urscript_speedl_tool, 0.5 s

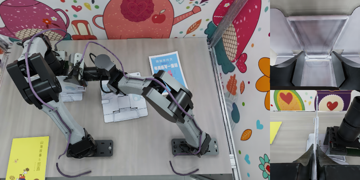R -288 644 287, -100 -3 -6, -6 2 100, 3. L -374 782 327, 1 99 -15, 100 -1 2, 55. Camera 810, -1 94 35, 100 1 0

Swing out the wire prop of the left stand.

speedl(in_tool([0.000, 0.000, 0.000, 0.00, 0.00, 0.00]), a=5) # right
rq_move(255) # right
speedl(in_tool([-0.001, 0.000, 0.000, 0.00, -0.01, -0.01]), a=5) # left
rq_move(50) # left
